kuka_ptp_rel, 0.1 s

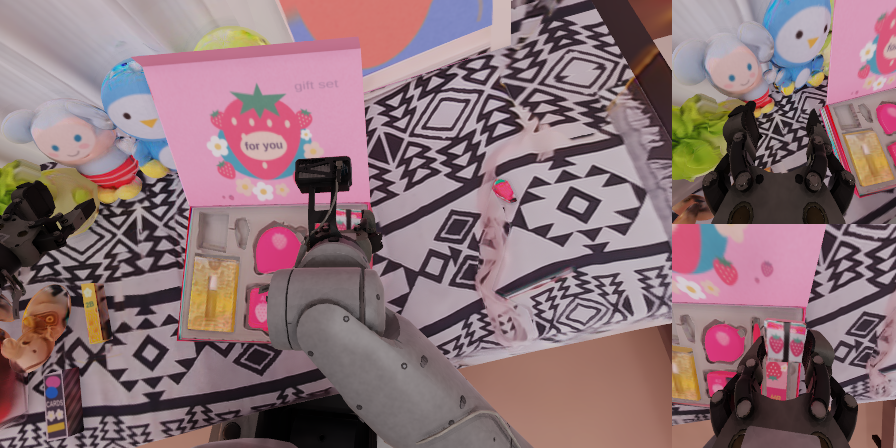R joints -75 -63 49 -120 -78 43 78, 366 -112 107, 50 7 -86, 8 -100 -3, 52. L joints 68 -3 -31 -129 11 31 4, 381 299 188, 79 -16 -59, -20 -98 0, 65. Camera 246 -201 705, 20 17 -96, 5 -99 -16

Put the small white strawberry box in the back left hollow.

R: PTP_REL {A1 0.10, A2 -5.65, A3 -0.91, A4 3.08, A5 -5.40, A6 -0.99, A7 1.57}
R: GRIP(11.6)
L: GRIP(66.1)
